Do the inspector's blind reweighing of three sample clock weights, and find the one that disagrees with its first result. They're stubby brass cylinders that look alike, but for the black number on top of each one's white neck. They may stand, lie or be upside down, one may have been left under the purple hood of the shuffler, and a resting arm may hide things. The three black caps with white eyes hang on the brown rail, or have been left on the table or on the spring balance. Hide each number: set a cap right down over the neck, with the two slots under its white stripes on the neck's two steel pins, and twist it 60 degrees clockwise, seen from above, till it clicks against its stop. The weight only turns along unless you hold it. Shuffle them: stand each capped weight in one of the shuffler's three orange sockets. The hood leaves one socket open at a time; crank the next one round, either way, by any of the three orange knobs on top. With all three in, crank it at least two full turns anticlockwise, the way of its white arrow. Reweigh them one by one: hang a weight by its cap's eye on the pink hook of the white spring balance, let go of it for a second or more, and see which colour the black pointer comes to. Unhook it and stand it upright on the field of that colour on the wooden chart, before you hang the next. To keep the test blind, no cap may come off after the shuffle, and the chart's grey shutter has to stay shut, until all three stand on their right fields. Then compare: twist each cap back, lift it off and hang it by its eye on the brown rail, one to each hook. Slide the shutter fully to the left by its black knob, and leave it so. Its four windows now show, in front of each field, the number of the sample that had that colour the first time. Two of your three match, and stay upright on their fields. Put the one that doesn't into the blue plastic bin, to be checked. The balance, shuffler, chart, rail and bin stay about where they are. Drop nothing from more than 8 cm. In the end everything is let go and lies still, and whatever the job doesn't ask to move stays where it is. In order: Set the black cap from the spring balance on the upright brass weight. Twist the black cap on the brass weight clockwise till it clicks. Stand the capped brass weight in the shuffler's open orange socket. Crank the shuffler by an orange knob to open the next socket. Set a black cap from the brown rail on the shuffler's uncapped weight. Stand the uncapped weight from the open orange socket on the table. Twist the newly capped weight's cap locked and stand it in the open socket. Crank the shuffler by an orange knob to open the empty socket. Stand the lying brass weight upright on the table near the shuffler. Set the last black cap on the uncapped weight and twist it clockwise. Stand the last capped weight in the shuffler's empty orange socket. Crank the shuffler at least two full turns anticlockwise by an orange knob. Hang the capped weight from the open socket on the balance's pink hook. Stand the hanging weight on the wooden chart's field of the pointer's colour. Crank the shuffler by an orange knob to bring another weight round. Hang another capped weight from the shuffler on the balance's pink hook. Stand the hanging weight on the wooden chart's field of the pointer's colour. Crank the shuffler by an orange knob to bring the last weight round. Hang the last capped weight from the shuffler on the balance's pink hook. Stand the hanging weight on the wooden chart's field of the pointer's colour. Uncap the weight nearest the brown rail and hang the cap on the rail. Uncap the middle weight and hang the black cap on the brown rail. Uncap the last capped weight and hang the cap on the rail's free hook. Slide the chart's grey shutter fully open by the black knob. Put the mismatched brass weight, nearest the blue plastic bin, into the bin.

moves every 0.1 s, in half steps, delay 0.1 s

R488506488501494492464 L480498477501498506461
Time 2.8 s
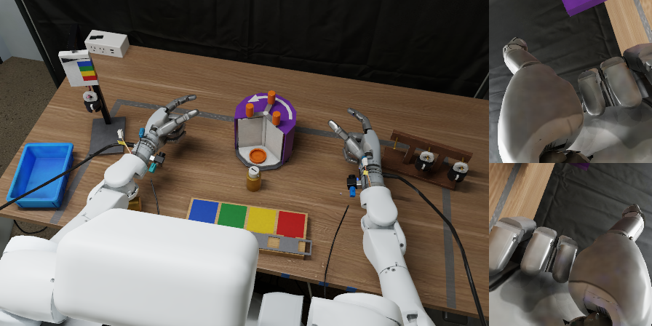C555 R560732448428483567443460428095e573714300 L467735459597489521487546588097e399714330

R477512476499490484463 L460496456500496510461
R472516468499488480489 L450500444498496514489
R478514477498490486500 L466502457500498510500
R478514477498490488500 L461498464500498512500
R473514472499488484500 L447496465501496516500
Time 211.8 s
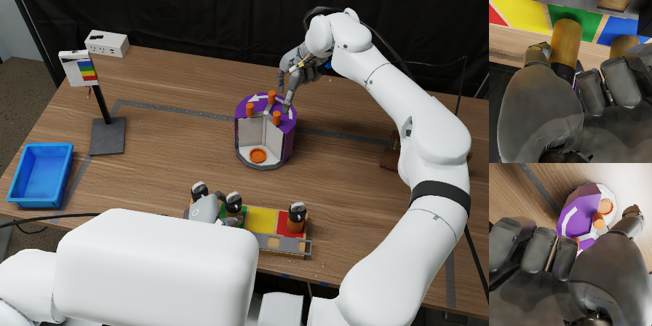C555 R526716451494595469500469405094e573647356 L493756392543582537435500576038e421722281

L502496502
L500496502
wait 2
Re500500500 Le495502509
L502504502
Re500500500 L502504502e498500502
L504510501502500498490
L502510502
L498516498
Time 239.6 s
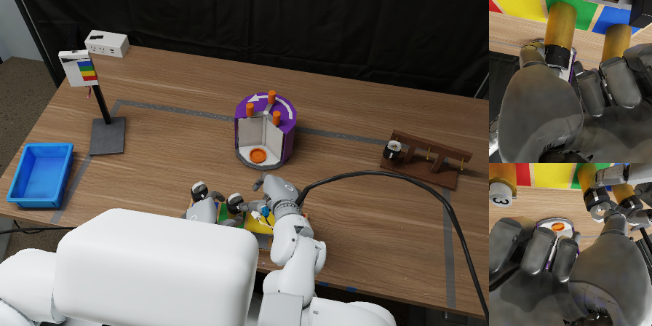C555 R501736389446579529446494416048e558721271 L491753391540578548430491571052e419721281

R477546510 L503532506
R485526505 L502518502
R487520504 L503514504
R485520507 L505514507
R485522505 L505514507
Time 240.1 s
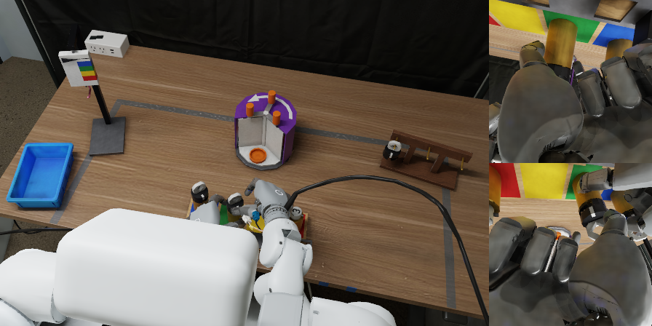C555 R497745392446579528446493416048e554722271 L492759392539579548430491571052e421722281

R487516504 L505508507e512500498
R489512504 L505508505e512500498
R489512504 L503510504
R489512506 L503512504
R489512506 L503508506
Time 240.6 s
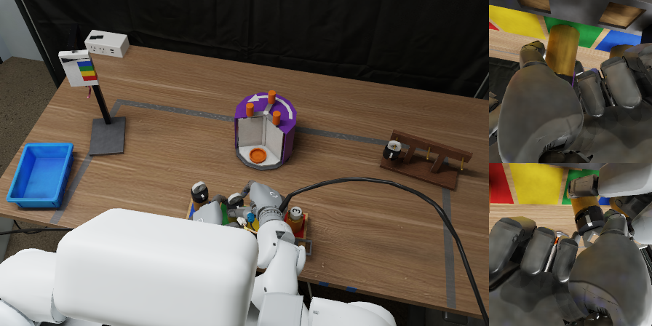C555 R494749393446579528446493416048e552723271 L493761393539579548430491571052e423722281

R492508503 L503504504
R496504501
hold
hold
hold
R498500500500498500460 L500500502502500500460
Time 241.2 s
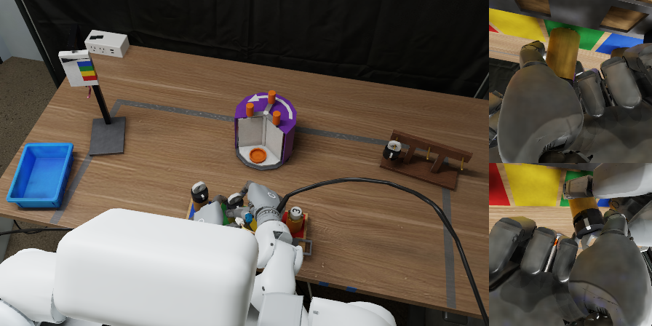C555 R493750393446579528446493416048e552723271 L494762394539579548430491571052e424722282

R498500500500498500460 L500500502500500500460
R500500500500500500464 L498502500500498500467
R500502500500500500464 L498502500500498500466
R500502500500500500464 L498500500500500500466
hold
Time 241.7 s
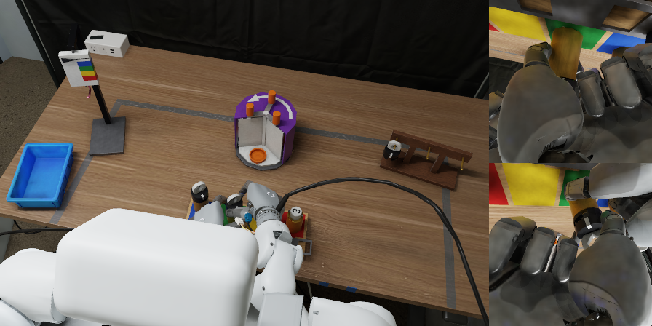C555 R493750393446579528446493416041e552723272 L494762394539578548430491571036e424722282

hold
R500500500500484500490
R502500500500468500490
R506500499500462498490
R506500501500462498490
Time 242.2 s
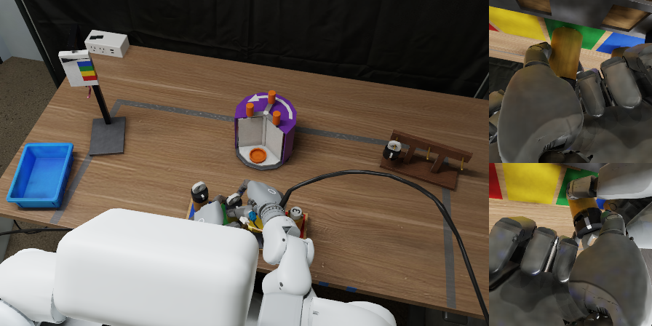C555 R493750393442579520459493409041e559721273 L494762394539578548430491571036e424722282

R506500501500460498490
R506500501500460498490
R506500501500462498490
R504502501500462500490
R504502501500460500490
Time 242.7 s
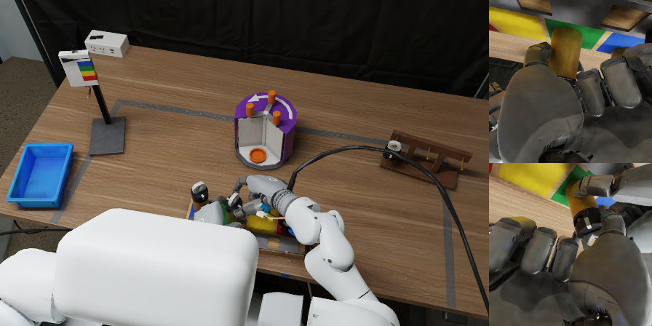C555 R493750394439579499493493400041e574715282 L494762394539578548430491571036e424722282

R504502501500460498490
R504500499500460498490
R502502500500460498490
R500502500500460498490
R500502500500460498490 L496502503
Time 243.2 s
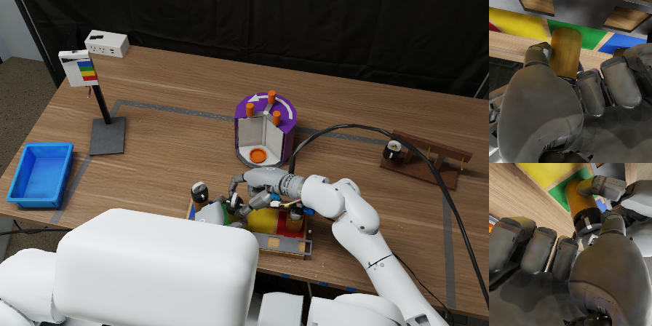C555 R494749394443579478528494404041e580710297 L494762394540578548430491571036e424722281

R500504500500460498490 L496502503
R500504500500460498490 L496502503
R500506500500476498490 L494502503
R500506498500492498490 L494502503
R499492496
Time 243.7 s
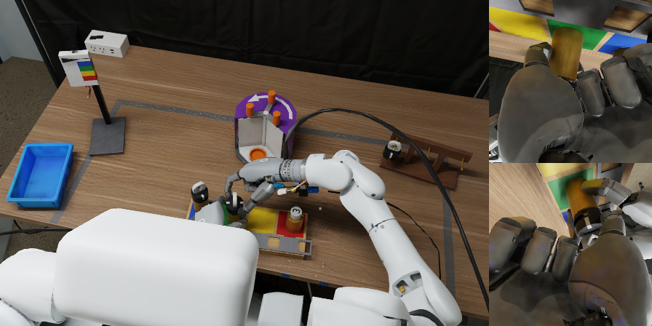C555 R494749394452580464553494415041e579705313 L494762394540578548430492571036e424722281

R499482496
R499482496
R497480494 L496500501
R497480494 L496500501
R499482496
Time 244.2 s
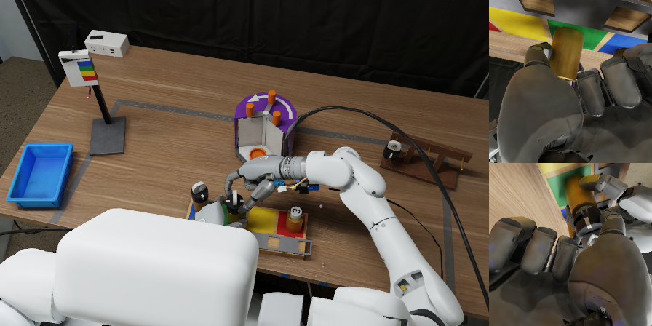C555 R494746394452580463553493415041e580705313 L494762394540578548430492571036e424722281

R500482498
R499482496
R500484500
R500488502
R500494502
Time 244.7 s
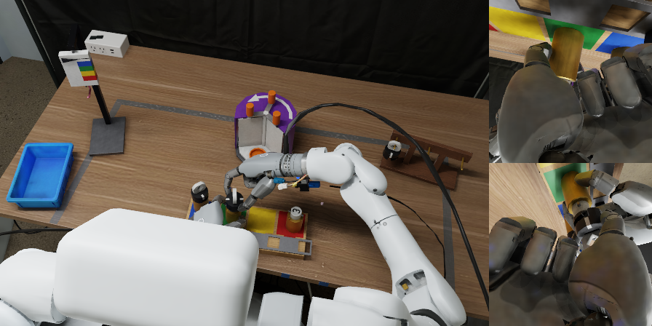C555 R494743393452580463554493416041e580704313 L494762394539578549430491571036e424722282

hold
hold
hold
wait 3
R500486500 L502500500500500500517
R500470500 L502500500500500500517
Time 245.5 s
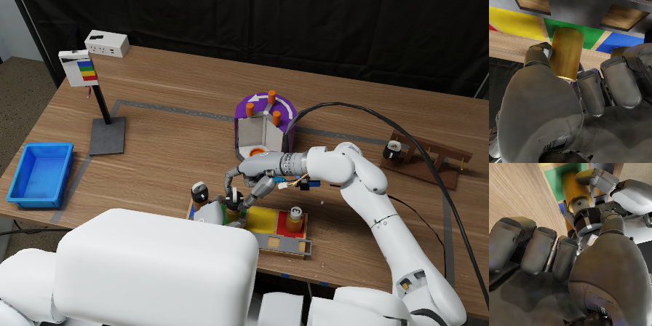C555 R494742393452580463554493416041e581704313 L493762394539578549430491571035e424722282

R498476502e505496503 L502500500500500500515e495502507
R528490507500516500490 L492480489
R559500510500530500490 L480458479
R549504504500522500490 L487468482
R518504497500508500490e508500478 L498490490e490500500
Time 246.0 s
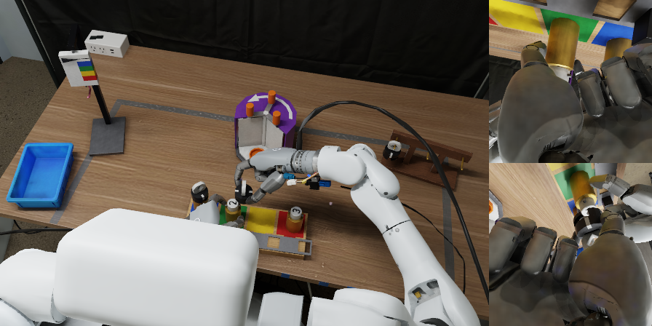C555 R500738395448580469543493410041e585703308 L491758392539578549430491571047e421722281

R529502503500516500490 L491480483
R529502505500516500490e513498469 L490478488e480500503
R545504504498522498490 L487468482
R527500501498516500490e511498468 L492478487e484498501
R518504499500508500490 L497484494
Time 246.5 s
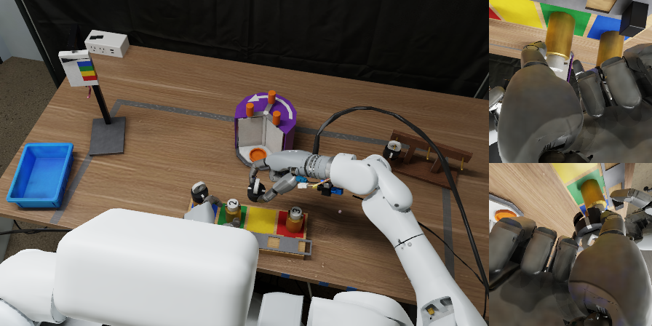C555 R508738396444580476530493405041e588702300 L489753389539578548430491571047e417721281

R531502503500516502490
R560502508500532500490
R547504504498524498490
R545504502498522500490
R560502508500530500490
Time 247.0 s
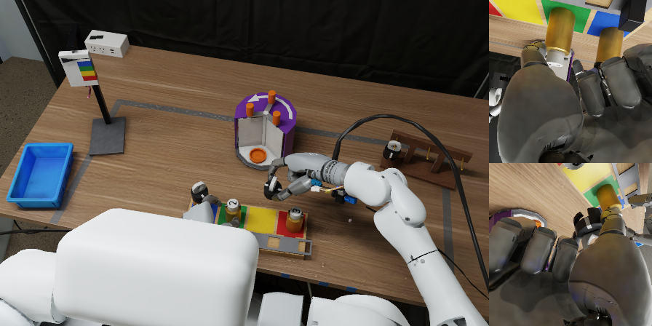C555 R518738398441579487512492401041e591700290 L489752388539578548430491571047e416721281

R549504504500524500490
R547504502500524500490
R560504508498532500490
R547504504498522498490
R545504504500522498490
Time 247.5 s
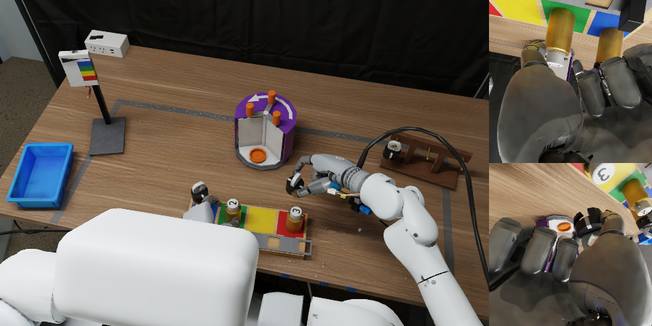C555 R531738401439579501488492401041e592699280 L489752388539578548430491571047e416721281

R561504510500532500490
R545506504500524500490
R543506503500524500490
R558504508500532500490
R545504504498522500490
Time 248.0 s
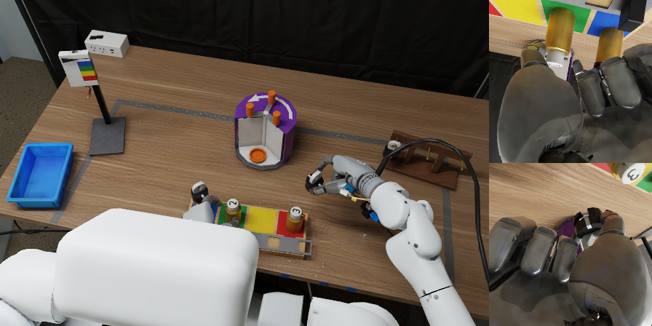C555 R545739403442580515465492407041e590700274 L489752388539578548430491571047e416721281

R543504505500522502490
R559506510500532502490
R543508505498524500490
R541506505500522500490
R559506510500530500490
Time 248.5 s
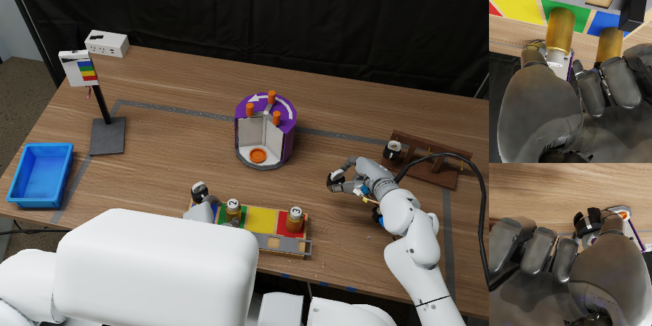C555 R557740405446580527445491417041e587702270 L489752388539578548430491571047e416721281

R546508506498524500490
R542506507500524500490
R555506513502530500490
R540508507500522500490
R540510509498522500490
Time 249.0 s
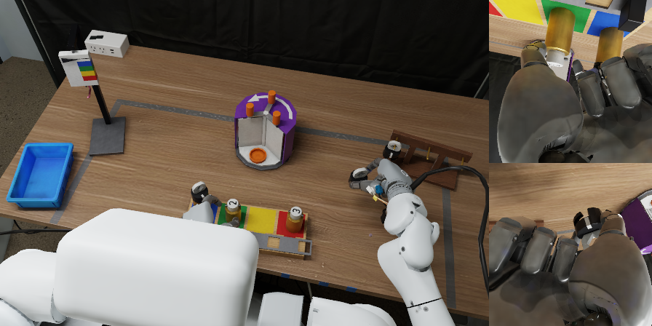C555 R571741408455580539426491433041e584706271 L489752388539578548430491571047e416721281

R557512512500530500490
R540510509500522500490
R540514507498524502490
R557516512500532502490
R542512511500522500490
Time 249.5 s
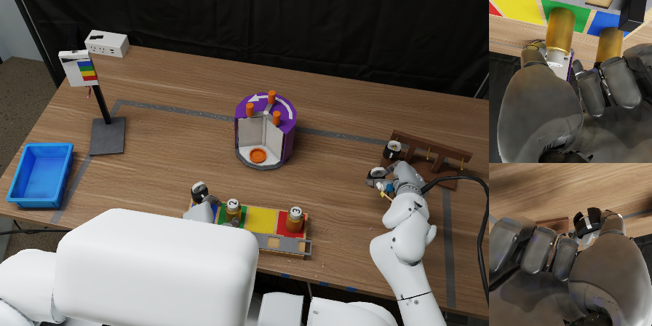C555 R584744410465580549413491452041e581709275 L489752388539578548430491571047e416721281

R538514510498522500490
R557516512500532500490
R541514511500522500490
R541514511498522500490
R559516512498532500490
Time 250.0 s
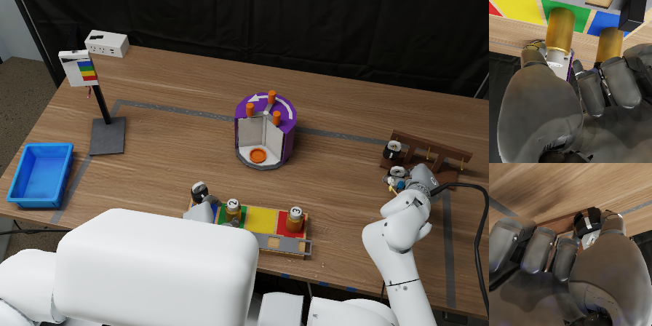C555 R597746412476580555404491472040e576713282 L489752388539578548430491571047e416721281

R542512511500524500490e466520536
R537512512500520500490e462520537
R542518511500524502490
R544514511500524502490
R533510517500516500490
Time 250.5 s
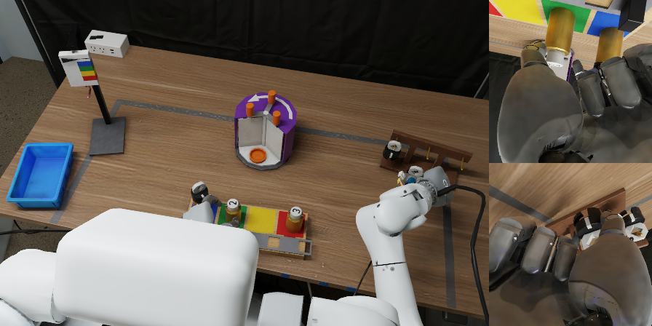C555 R609750415489580559401491495040e569717292 L489752388539578548430491571047e416721281

R526506522500510500490
R520506521500506500490
R513504518500504500490e473506529
R510506512498504500490e470508526
R506508511
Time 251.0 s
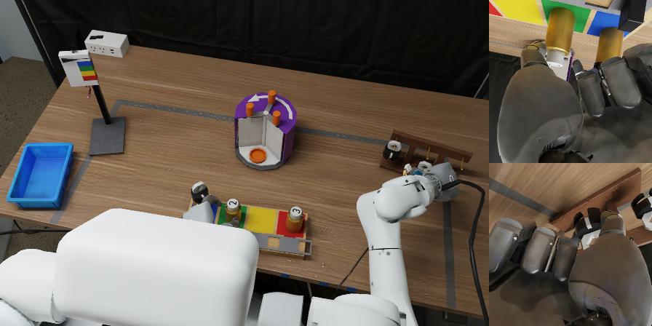C555 R615750419494580559400491502040e565718300 L489752388539578548430491571047e416721281

R510506510500504500490
R512504512
R510504510500504500490
R507502507e480504514
Re481504507
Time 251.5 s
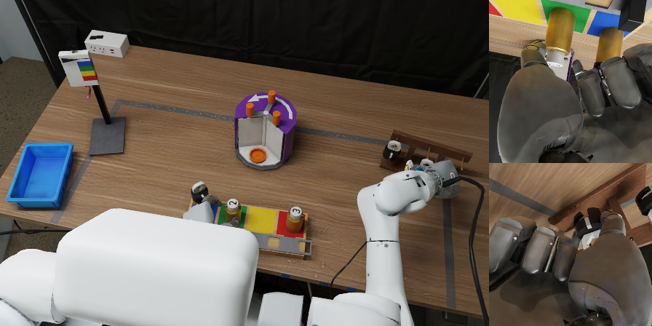C555 R617751421496580559401491505040e563718304 L489752388539578548430491571047e416721281

R498506500
R500504498
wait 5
R498500502500498498490
R497498505500494498490
R503498516
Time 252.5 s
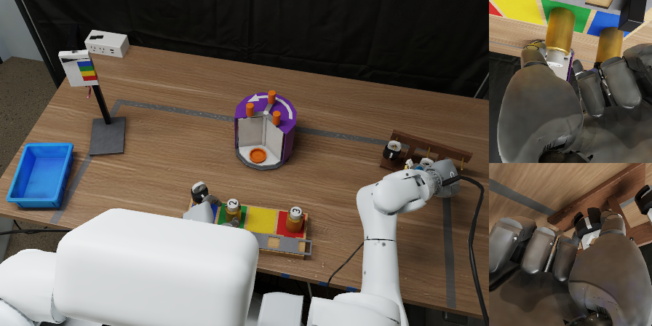C555 R617751422495580560401491505040e561718305 L489752388539578548430491571048e416721281

R511500527e489496528
R508498523e482498525
R505504519
R509510517
R506506513
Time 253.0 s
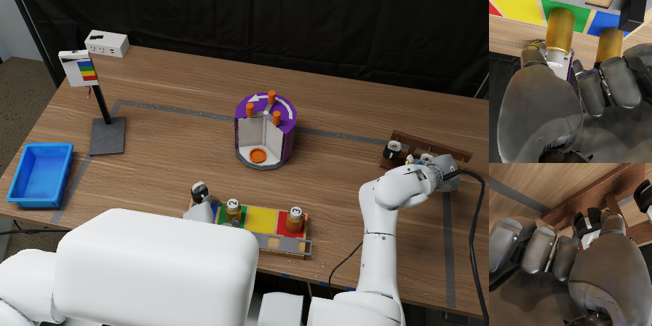C555 R619752427495581559400492503040e559718309 L489752388539578548430491571048e416721281

R506502513
R507500515
R507500515e487496519
R504500511e486498515
R501506506
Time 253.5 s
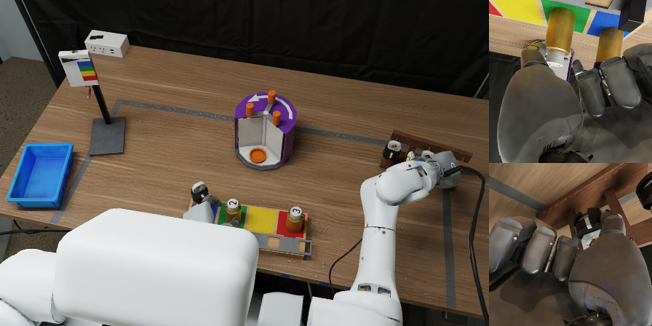C555 R620753430495581559400492503040e558717312 L489752388539578548430491571048e416721281

R502510502
R500510502
R500506500
hold
hold
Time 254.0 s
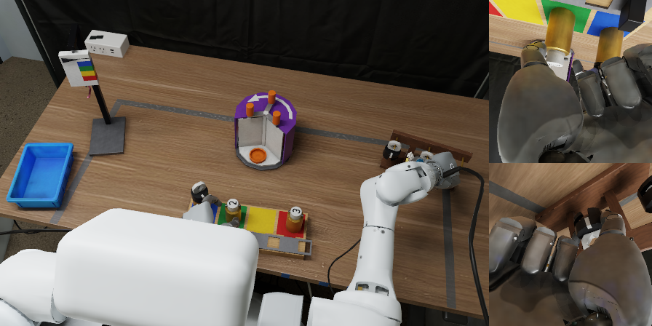C555 R620755430495580559400491503040e557717313 L489752388539578548430491571048e415721281

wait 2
R500498500500500500514 L482478501500500498500
R500498500500500500514 L462454501499500496500
R500500500500500500511 L454442502501498494500
R501462473 L445434501501498492500e461486485
R503424445 L435424501499500492500e454482482
R482438444501496496500 L432446506499498492500
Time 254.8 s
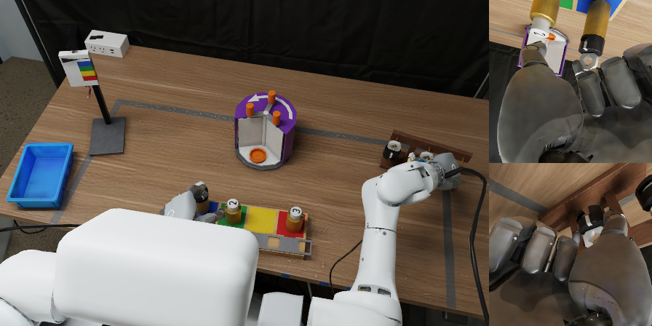C555 R620751426494581559401490503048e558717310 L478739388542577548430494571048e408719280

R450476458501490496500e486520446 L439470511499498492500
R428506458498486498500e470524444 L439480513499498492500
R455506473498492500500 L459484509e493482459
R454502482498490500500 L477522510e514486453
R440496484498486498500 L492562512
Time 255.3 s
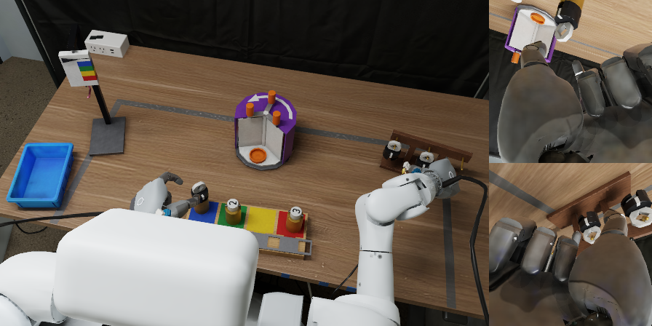C555 R611745417492581558400492496048e557721299 L467732391547574549429498570048e400714274

R428498480497484496500e471514464 L485576517
R453500486498490498500e466512480 L484546513
R448502491498490500500 L488546510
R439496490500488498500 L496558515
R421498489498484498500 L495574515
